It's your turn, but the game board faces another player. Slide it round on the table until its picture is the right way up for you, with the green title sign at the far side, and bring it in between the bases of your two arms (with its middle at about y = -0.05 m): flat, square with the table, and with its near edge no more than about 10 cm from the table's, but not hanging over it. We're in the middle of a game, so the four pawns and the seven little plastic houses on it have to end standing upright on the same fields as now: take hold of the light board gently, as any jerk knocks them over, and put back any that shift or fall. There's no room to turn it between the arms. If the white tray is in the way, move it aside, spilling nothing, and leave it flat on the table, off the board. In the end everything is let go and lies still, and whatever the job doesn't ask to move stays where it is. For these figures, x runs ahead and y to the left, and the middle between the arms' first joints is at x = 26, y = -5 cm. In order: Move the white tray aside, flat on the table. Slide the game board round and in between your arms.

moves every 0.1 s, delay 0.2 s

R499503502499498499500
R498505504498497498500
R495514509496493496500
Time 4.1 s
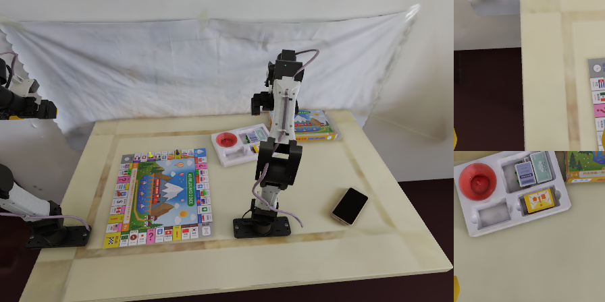C545 R536638433497588547600501504094 L342634425496586551600502505094

R492520513494488494500
R489527518493483491492
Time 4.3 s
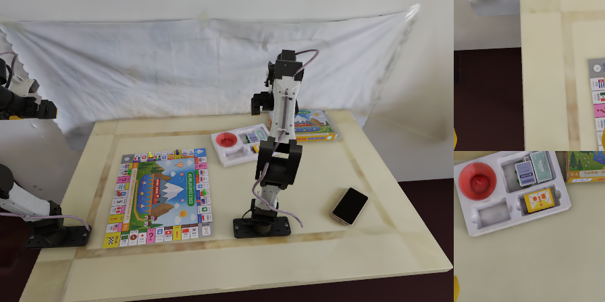C545 R536639433497589546600501505094 L342634425496586551600502505094

R489530521492481490492
R488531521492479490492
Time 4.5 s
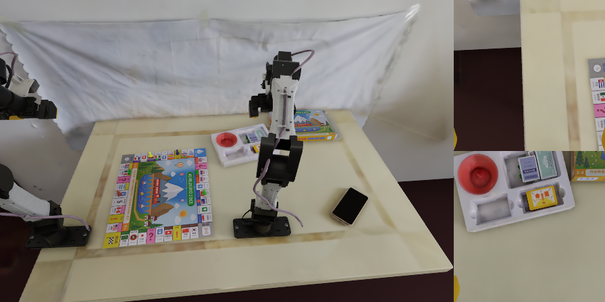C545 R535642435496590542599499511093 L342634425496586551600502505094

R489531521492479490495
R488531521492478490493
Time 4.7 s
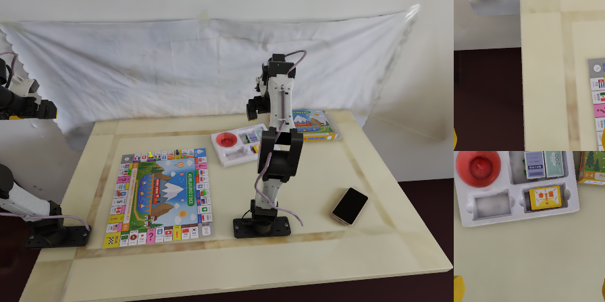C545 R533647438496593538598496521086 L342634425496586551600502505094

R488531521492477490495
R488532521491477491494
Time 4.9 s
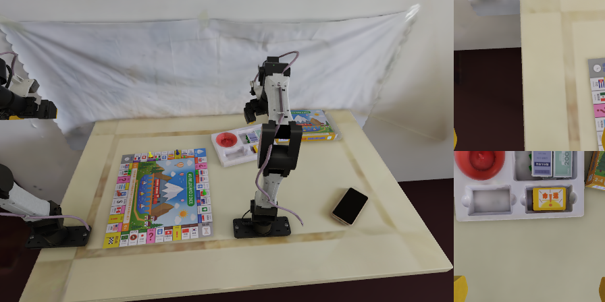C545 R531652442497594533595493531082 L342634425496586551600502505094

R488532522491476492495
R488530523492476493493
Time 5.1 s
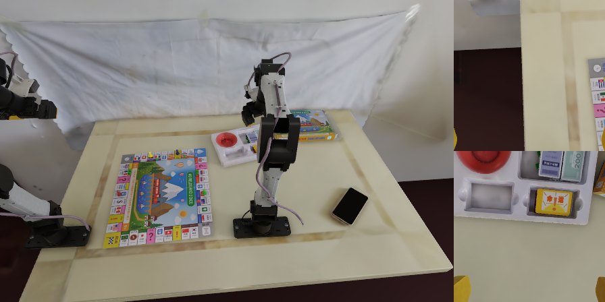C545 R529658445497596527590491542078 L342634425496586551600502505094

R487526525494476494495
R486522527496475495494
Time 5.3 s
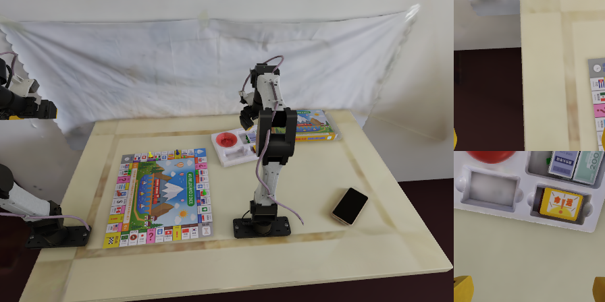C545 R527664447498598519584492553074 L342634425496586551600502505094

R486520529496475496500
R487520528496476497493
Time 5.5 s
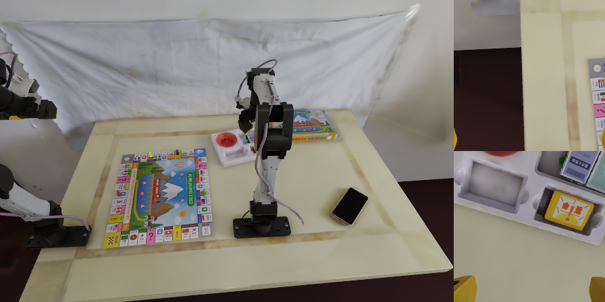C545 R525670450499599512578493563070 L342634425496586551600502505094

R488518525496478497495
R489514520497481498500
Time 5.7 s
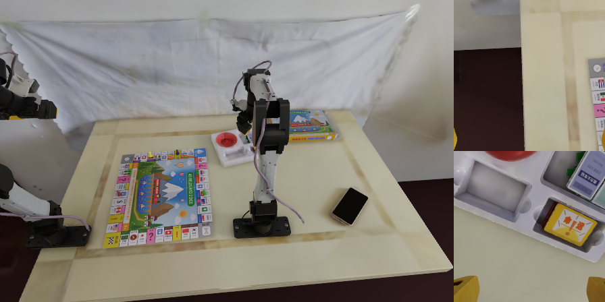C545 R524675454499600508569495572067 L342634425496586551600502505094

R490509517498484499500
R492506514499487499500
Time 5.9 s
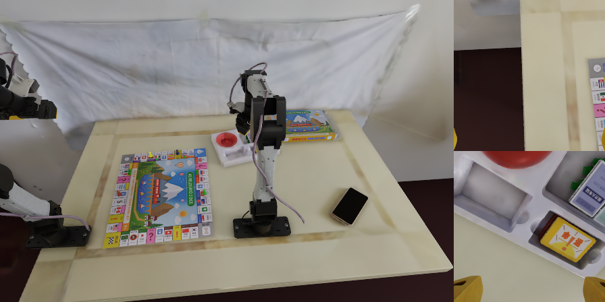C545 R522679458500600505562497578063 L342634425496586551600502505094

R493505512499489499500
R493504510499491500500
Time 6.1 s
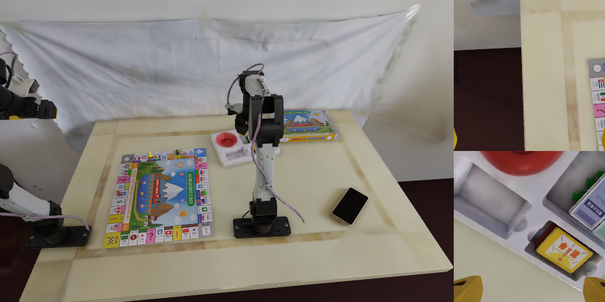C545 R521681460500600503556498583063 L342634425496586551600502505094

R494504510499492500500
R494502509500493500500
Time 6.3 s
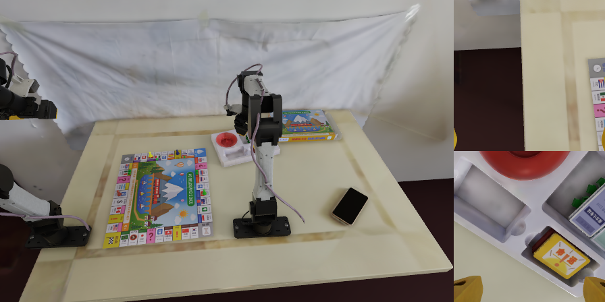C545 R521683461500600501552499585063 L342634425496586551600502505094

R494502509500493500495
R494502509500493500495
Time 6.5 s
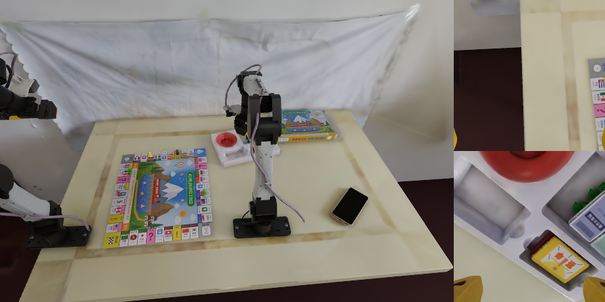C545 R520684462500600500550500587063 L342634425496586551600502505094

R494502508500494500500
R495501507500495500500
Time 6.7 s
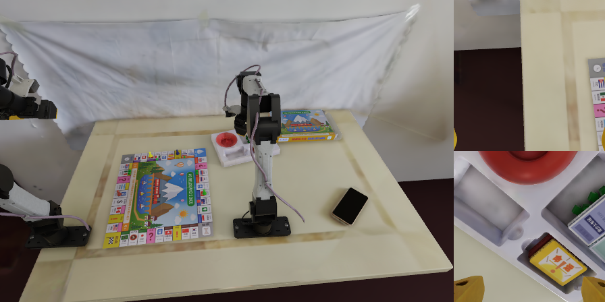C545 R520684463501600499548500588060 L342634425496586551600502505094

R496499505501496500500
R496497505
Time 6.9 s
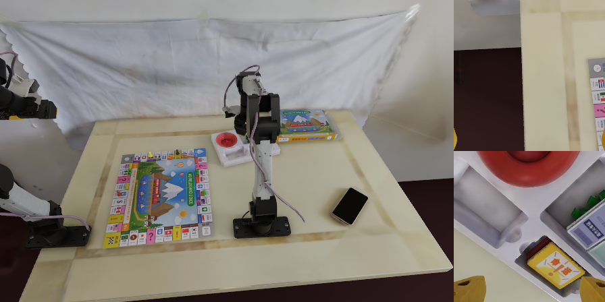C545 R520685463501600499546501589059 L342634425496586551600502505094

R496497505
R496497505
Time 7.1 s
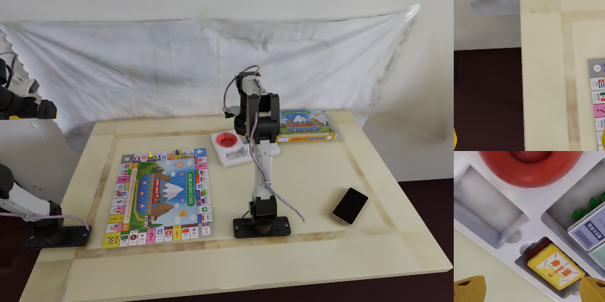C545 R520685463501600498545501589059 L342634425496586551600502505094

R497498505
R498499503
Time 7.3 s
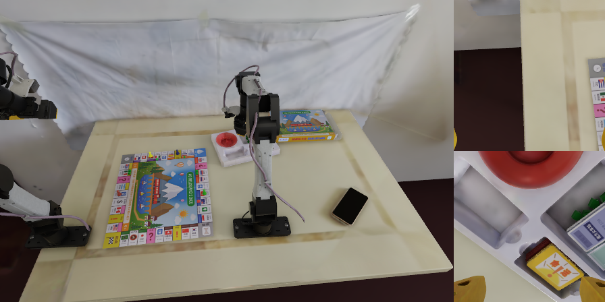C545 R519685464501600499544501590059 L342634425496586551600502505094

hold
hold
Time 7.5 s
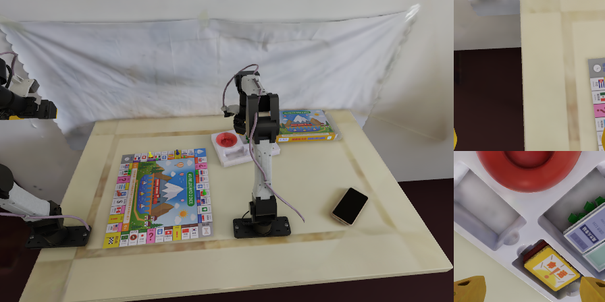C545 R519685464501600500543500590059 L342634425496586551600502505094

hold
hold
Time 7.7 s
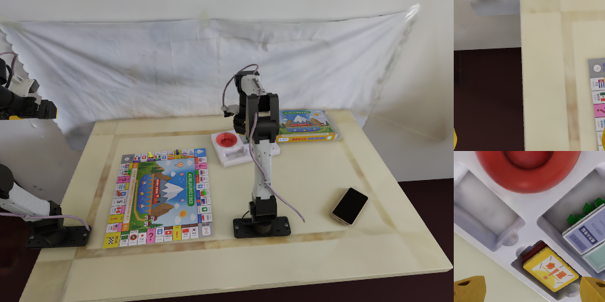C545 R519685465501600500543500590059 L342634425496586551600502505094

hold
R501504496
R501508493
R501520491
R500528491
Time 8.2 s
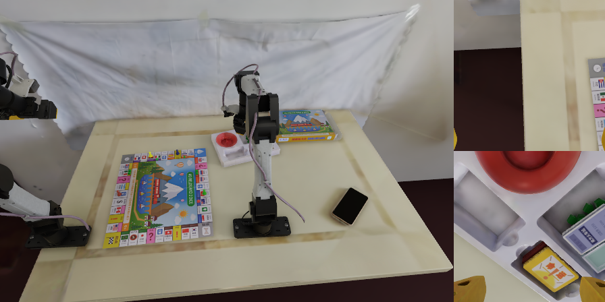C545 R519685465501600500543500590059 L342634425496586551600502505094

R500532492
R499534492
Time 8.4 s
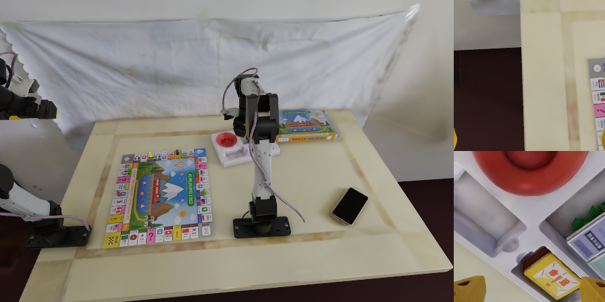C545 R519690464501600499543501590059 L342634425496586551600502505094

R500523492
R500521492
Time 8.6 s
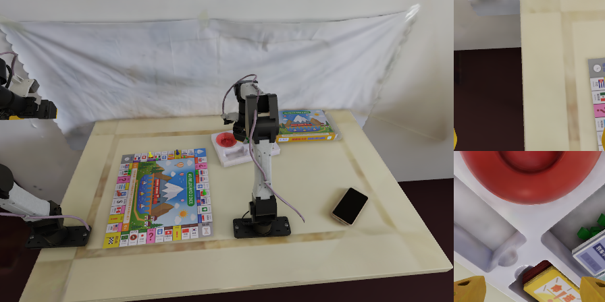C545 R518696464501600499543500590059 L342634425496586551600502505094

R500522494
R500521493
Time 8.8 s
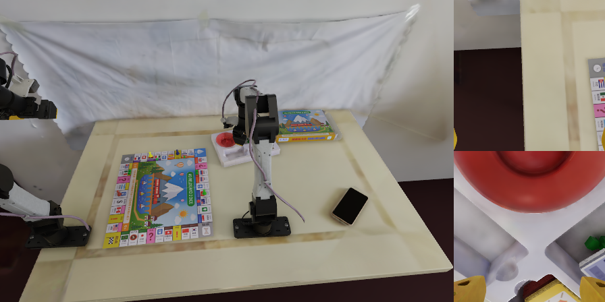C545 R518700464501600500543500590059 L342634425496586551600502505094

R501521492
R501522493
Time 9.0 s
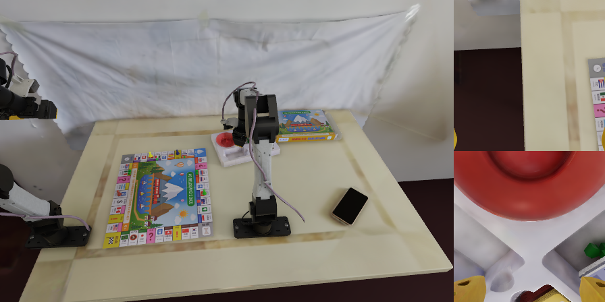C545 R518702464501600501543499590059 L342634425496586551600502505094

R501522492497501500500
R501521491496501500500
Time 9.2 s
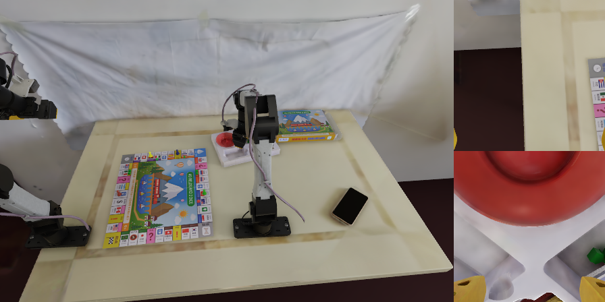C545 R518704464501600502543498590059 L342634425496586551600502505094

R501518492497501500500
R501517493
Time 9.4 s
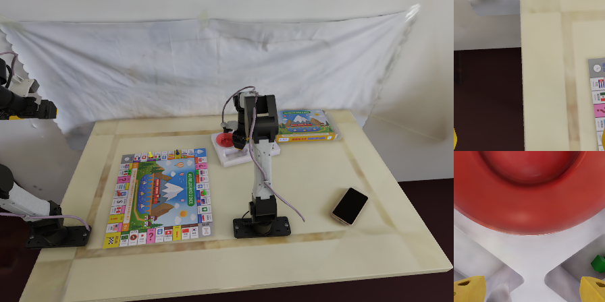C545 R518706464501600501543499590059 L342634425496586551600502505094

R501516492
R501515494
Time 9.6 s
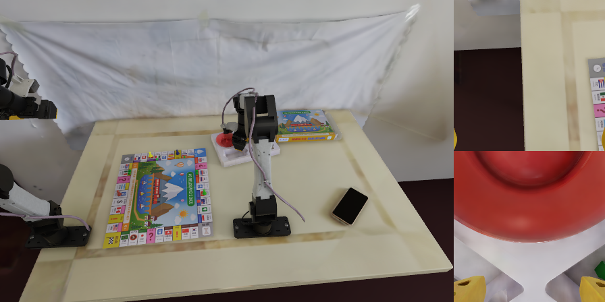C545 R518708464501600501543499590059 L342634425496586551600502505094

R500514497
R500512497
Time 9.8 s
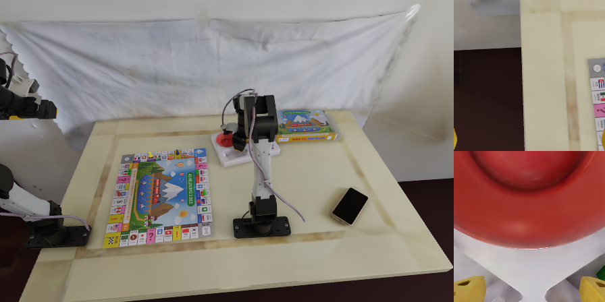C545 R518709464501600501543499590059 L342634425496586551600502505094

R500509498
R500504499
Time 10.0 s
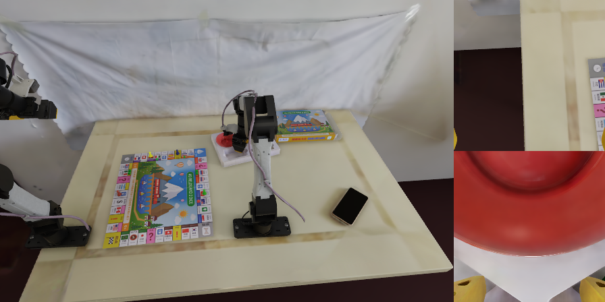C545 R518711464501600499543500590059 L342634425496586551600502505094

R500503499
R500503499
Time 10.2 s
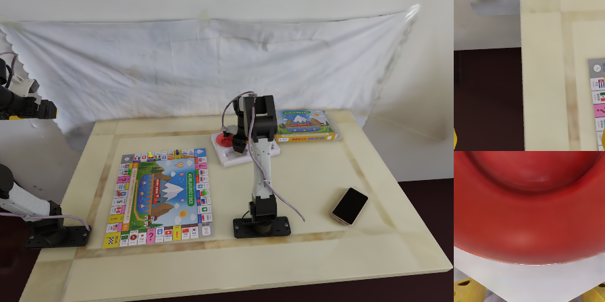C545 R518712464501600498543501590059 L342634425496586551600502505094

R500503499
R500503497
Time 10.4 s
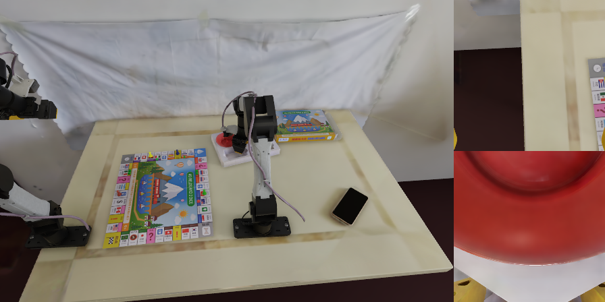C545 R518712464501600499543501590059 L342634425496586551600502505094

R501503496
R501503496
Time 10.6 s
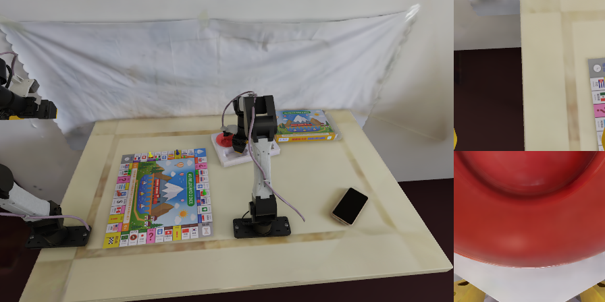C545 R518712465501600500543500590059 L342634425496586551600502505094

R500501497
hold
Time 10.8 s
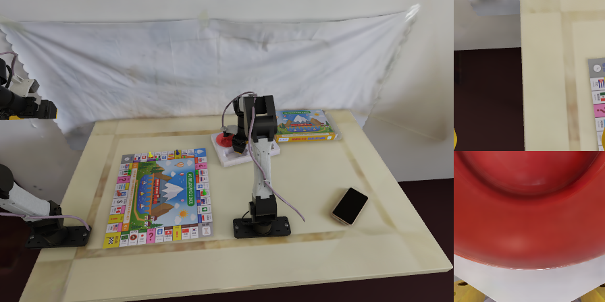C545 R518712464501600499543500590059 L342634425496586551600502505094

hold
R500500500500501500495
